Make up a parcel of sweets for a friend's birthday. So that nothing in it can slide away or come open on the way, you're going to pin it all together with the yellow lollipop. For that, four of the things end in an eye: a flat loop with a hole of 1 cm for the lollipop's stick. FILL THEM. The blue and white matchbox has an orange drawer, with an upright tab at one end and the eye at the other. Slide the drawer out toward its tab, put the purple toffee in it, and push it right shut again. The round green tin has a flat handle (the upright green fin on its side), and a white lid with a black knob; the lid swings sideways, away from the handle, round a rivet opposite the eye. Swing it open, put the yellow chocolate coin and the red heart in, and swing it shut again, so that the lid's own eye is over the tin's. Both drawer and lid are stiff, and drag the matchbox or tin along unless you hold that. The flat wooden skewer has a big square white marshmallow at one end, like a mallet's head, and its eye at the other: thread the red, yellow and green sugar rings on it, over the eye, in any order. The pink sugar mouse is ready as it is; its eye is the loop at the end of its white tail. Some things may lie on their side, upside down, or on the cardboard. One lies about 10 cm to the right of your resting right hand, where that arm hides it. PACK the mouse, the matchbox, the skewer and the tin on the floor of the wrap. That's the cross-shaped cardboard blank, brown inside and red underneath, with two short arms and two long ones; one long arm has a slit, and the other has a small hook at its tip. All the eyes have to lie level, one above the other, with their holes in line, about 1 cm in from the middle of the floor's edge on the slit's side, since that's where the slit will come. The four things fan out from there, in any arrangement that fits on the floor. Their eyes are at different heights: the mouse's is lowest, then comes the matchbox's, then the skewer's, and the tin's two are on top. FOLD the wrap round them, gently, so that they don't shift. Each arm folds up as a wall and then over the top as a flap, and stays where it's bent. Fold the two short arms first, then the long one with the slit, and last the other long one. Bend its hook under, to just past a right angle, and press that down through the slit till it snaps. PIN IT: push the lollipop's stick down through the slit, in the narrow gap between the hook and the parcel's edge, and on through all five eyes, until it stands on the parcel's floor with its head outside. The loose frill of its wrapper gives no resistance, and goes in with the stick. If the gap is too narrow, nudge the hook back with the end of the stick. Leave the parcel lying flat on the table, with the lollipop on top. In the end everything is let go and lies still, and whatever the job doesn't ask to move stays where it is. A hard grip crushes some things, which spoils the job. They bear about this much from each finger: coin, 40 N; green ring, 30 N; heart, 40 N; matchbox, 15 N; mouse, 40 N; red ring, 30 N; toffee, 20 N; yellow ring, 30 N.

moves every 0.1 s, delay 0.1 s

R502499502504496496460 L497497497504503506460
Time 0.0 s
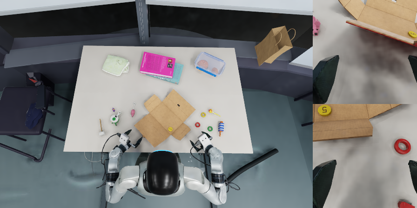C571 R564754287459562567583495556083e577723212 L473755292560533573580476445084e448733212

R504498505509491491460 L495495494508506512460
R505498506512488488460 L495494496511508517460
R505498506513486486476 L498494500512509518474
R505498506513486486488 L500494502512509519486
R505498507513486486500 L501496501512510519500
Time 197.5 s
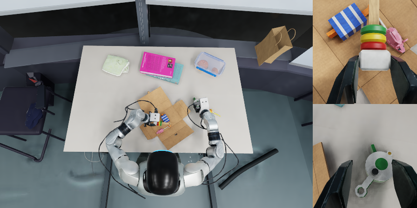C571 R569751342483558579598503519044e578717261 L502756309557582493492497400034e448715276

R505498504
R504497503
R502495503
R503495503
R502495503
R502496502
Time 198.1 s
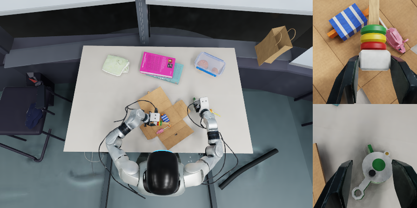C571 R570751343485559579598502517044e578717262 L503756309557582493492497400034e448715276

R502497501
R501497501
R501498501
R501498500
hold
hold
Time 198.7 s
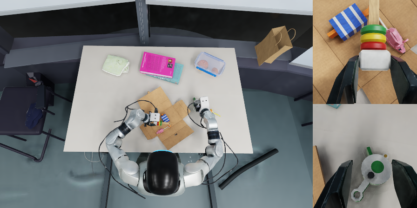C571 R571750344485558580599501517044e577717263 L503756309557582493492497400034e448715276

hold
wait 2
R501511501 L499505499500503500490
R502519502499501500500 L499510498500505500490
R502518502 L499510497500505500490
R499518500 L498512496499503501490
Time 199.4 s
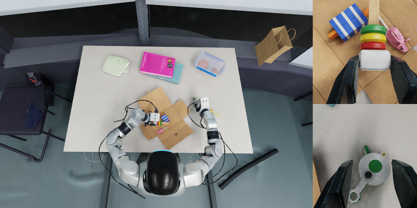C571 R572753344487559580599501515044e577718263 L503757309558581492489498401034e448716276

R499516500 L498512497
R498518500 L499513497
R499514500 L499510497499501500490
R498509500 L499510497
R498505500 L499510498
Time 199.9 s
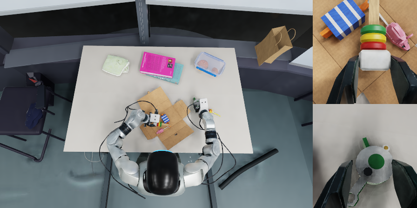C571 R572759344487559580599501515044e575720264 L502761308557582490487498401034e449717276

R497504500 L499512498
R496503500 L499511498
R496502500 L499508497
R496502500 L499506497
R497501500 L500505497499498500490
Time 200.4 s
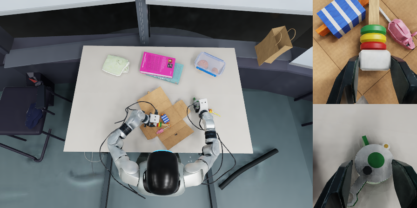C571 R572760344487559580599501515044e574720264 L502763308557581491486498401034e449719275

R498500500 L502506496499496500490
L502505496499496500490
L502503497
L501501498
L500502498
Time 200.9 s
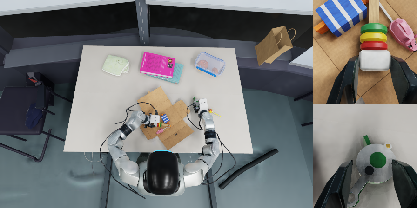C571 R572760344487559580599501515044e574720264 L503765308557582493490499401034e449719275

L500502497
L500502497
L500501498
hold
hold
R500501500500500500460
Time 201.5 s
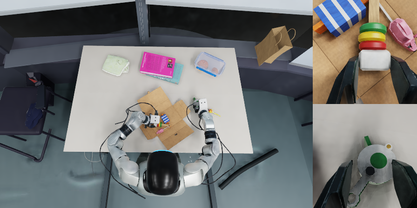C571 R571760344487559580599501516044e574720264 L503765308557582493490498401034e449719274

R500501500500500500460
R500501500500500500470
R501501500500500500490
R501501500500500500491
R501501500500500499491
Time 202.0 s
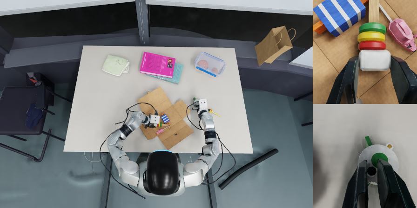C571 R571760344486559580599501516010e574720264 L503765308557582493490498400034e449720274

R501501500500500499491
R500501499
hold
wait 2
L501500499
L502500499
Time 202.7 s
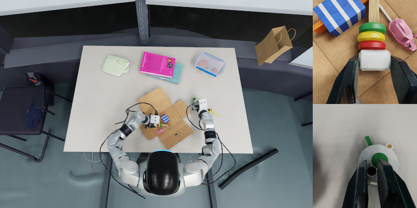C571 R571760344486558580599501516010e574720264 L503765308557582493490498400034e449720274

hold
hold
hold
hold
L501500500500499500514
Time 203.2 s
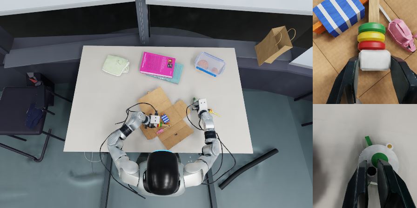C571 R571760344486558580599501516010e574720264 L503765308557582493490498400034e449720274

L501500500500499500509
L501500499500500500506
hold
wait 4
L500491500
L500483500
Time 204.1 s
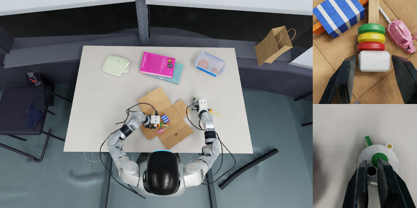C571 R571760344486558580599501516010e574720264 L503765307557582493491498400043e449719274

L500476501
L500474502
L499483501
L499491501
L499496501
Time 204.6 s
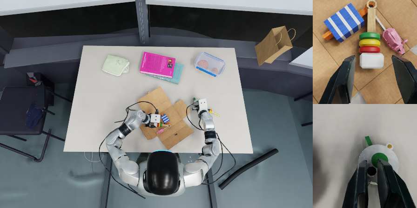C571 R571760344486558580599501516010e574720264 L503757307557582493490498400043e448716275

L499497502
L500497502
L500498502
L500498502
hold
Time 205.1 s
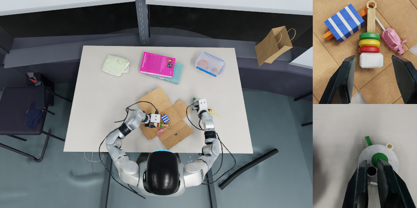C571 R571760344486558580599501516010e574720264 L503757307557582493491498400043e448716276

hold
hold
hold
R500478500 L488488499500496497511
R500457500 L477475498501493494511
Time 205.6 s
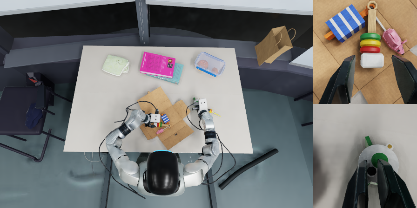C571 R571760344487559580599500516010e575720263 L503756308557582494492498400045e447716275

R490448496501502501491 L469475497502491491507
R476450493503502502491 L472481495502491488500
R473458491504501503491 L476487497502491488500
R471470485504502502491 L477486499503491488500
R468479481504502502491 L476486500504491489500
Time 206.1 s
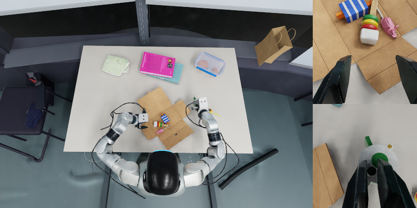C571 R567746339490562578599499513010e579716261 L489749307567574503506498400053e436713265

R464483480504502502491 L474487499504491489500
R463484480504502502491 L473487500504490489500
R464486479504503502491 L472487501504490488500
R465488478504503502491 L472487501504489488500
R465489477504502502491 L471486501504489488500
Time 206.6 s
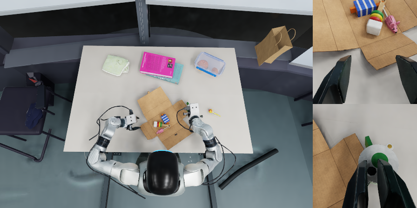C571 R554743329494562579600499509010e577723257 L477746306576563516521499402053e430712254

R465490476503502502491 L470486501504489489500
R466491476503503502491e479521500 L470487501504489489500
R464496475502503502491e476522500 L480490501503493493500
R466499476502503502491 L490493502502497497500
R470500478502502501491 L497497501
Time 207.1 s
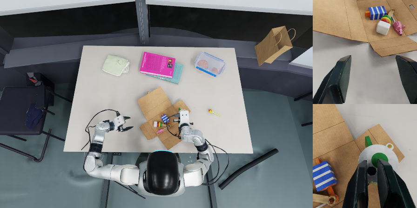C571 R540742318498560580600498504010e570731256 L466742306581551529535498406053e427711246

R476499484 L498500499
R484506490501501502491 L498502498
R490511494 L498502498
R492513497
R492509499502501502491
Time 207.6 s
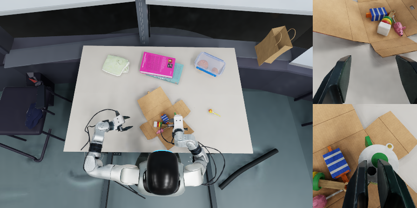C571 R533746312500560580600497502010e564736254 L466741306581550530535499406053e427710246

R492507500502501503491
R492506500502501503491
R493505500
R493505499
R493505499
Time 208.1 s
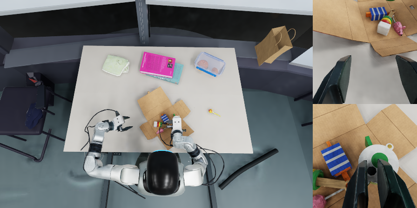C571 R532750312501559580600497501010e563738250 L466741306581551530535498406053e427710246

R493503500
R493500501
R494498501
R494498500
R494497500
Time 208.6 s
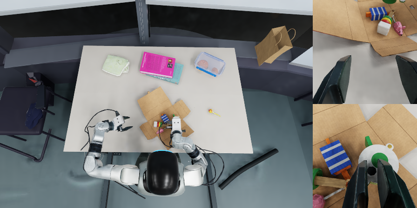C571 R532752312501559581600497501010e563738249 L466741306581551530535498406053e427710246

R494497500
R496497500
R497498501
R498498501
hold
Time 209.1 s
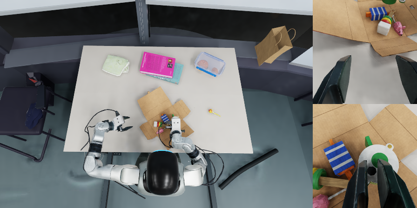C571 R531752312500559581600499500010e563739249 L466741306581551530535498406053e427710246

hold
hold
R500502505
R499506510
R500510512
R501512511
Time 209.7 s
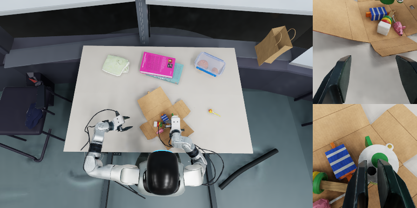C571 R530752314499558581600500501010e562739250 L466741306581551530535498406053e427710246

R501510507
R501509504
R501509502
R501510502
R502510501
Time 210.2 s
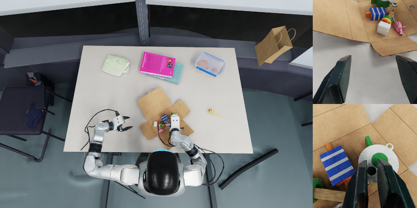C571 R530756316499558581600500501010e562739250 L466741306581551530535498406053e427710246

R502507501
R502505500
R500504499
R499504498
R499504498
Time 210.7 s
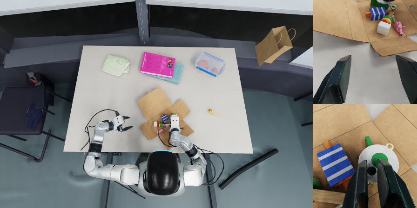C571 R530758316499558581600500501010e562739250 L466741306581551530535498406053e427710246

R501503499
R501502499
R502502499
R502502499
hold
hold
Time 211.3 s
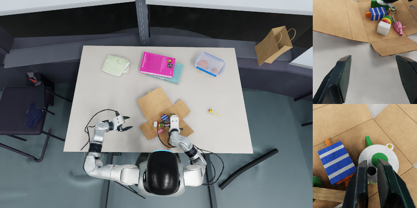C571 R529759316499559581600500501010e562739249 L466741306581551530535498406053e427710246

hold
R501500500500500500540
R501500501500500500540
R501500500500500500540
R501500500500500500530
R500500500500500500517
R500500500500500500507
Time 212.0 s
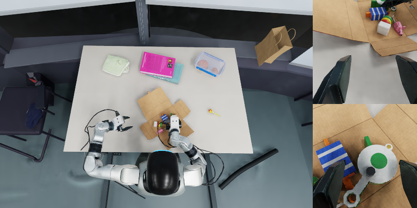C571 R530759316500559581600500501064e562739249 L466741306581551530535498406053e427710246

hold
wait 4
R500490499
R500481498
R498476492
R498476486
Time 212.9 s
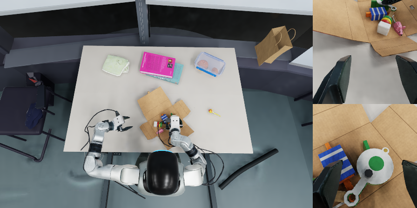C571 R530755316500558581600499500068e562739250 L466741306581551530535498406053e427710246

R497485489
R497492494
R498498498
R498499499
R498499499
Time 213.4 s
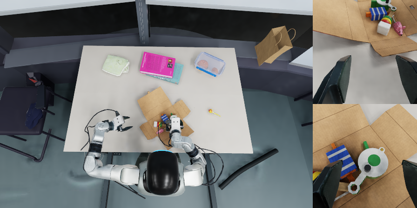C571 R530751313500558581600500500068e562739251 L466741306581551530535498406053e427710246

R498500499
R498499500
hold
hold
hold
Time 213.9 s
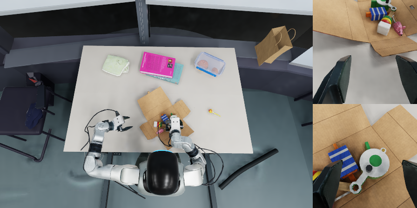C571 R529750313499558581600500501068e562738251 L466741306581551530535498406053e427711246

hold
R500502505497494498494 L504513496501499498494
R501504511494487497494 L508527493502498496494
R502505510494488497488 L508525494502499497488
R502507510492488497488 L508527493502499498488
R501507512492486497488 L509532491502499498488
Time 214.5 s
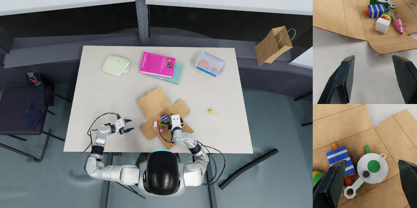C571 R530751316492562578599497513056e565735255 L468748304583546532537498407042e428716243

R503505511493489496488 L508527492501499497488
R504507510493489497488 L509528492502499498488
R502506512492487497488 L510533490502499497488
R505505511494490496488 L510528490501500498488
R505506512493489496488 L505516494501500500488
